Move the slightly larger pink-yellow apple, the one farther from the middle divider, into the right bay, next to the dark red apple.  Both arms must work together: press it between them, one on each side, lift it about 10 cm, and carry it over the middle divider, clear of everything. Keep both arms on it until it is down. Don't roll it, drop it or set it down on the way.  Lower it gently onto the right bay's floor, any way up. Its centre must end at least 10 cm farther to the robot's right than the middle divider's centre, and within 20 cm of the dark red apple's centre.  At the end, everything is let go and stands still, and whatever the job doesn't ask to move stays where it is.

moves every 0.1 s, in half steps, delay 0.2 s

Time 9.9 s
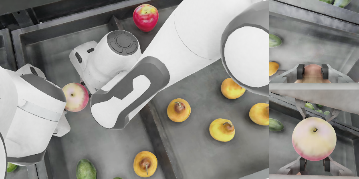C567 R461704336460592502447475581034e547578300 L443705324528594519451497587034e441563255

R484504483 L520498510
R484502485 L522496511
R486500485 L521496513
R486500485 L521496513
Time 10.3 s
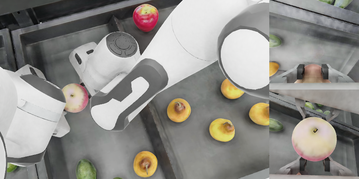C567 R461705336460592502447475581034e546578299 L442705323528594519451497587034e441564256

R486500485 L521496513
R486500485 L521496513
R486500485 L521496513
R486500485 L521496513
R486500485 L521496513
R486500485 L521496513
R486500485 L521496513
R504494487499498504500 L534492510497498497500
R521488487497494503500 L545488509496496499500
R543490496497490503500 L570492523498490499500
R560490503496488505500 L590498534500488500500
R572494511496484505500 L606500545500486500500
R577498515494482506500 L612506551501484498500
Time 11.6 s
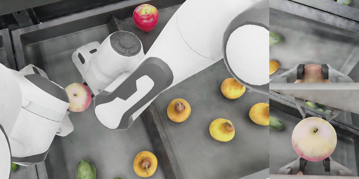C567 R464705336460592502446475580034e549578300 L446705324528594519450498586034e443564256

R558500509494484506500 L591508546501484498500
R556500509494484506500 L589506546502484499500
R556500507496484507500 L591504544502482499500
R549498502496484507500 L582502539502482499500
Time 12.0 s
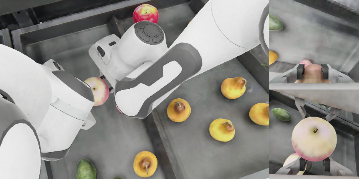C567 R477705342459591499442475577034e562578304 L459705328527594520445498584034e449565258

R559496505494482506500 L592502542502482499500
R567496506494482506500 L597500546502482499500
R556494502494484506500 L585500543502484499500
R561496506494484506500 L587500545502482501500
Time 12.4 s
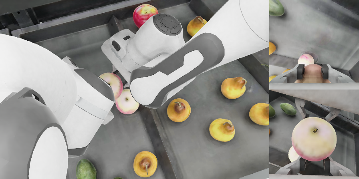C567 R486706346459591496437474574034e572580306 L470705331526594522440498580034e455567260

R562498508494482506500 L589500546502482501500
R551498505494482506500 L577500542502484501500
R555498512494482506500 L582500546504484501500
R557500517494482506500 L586500549503484503500
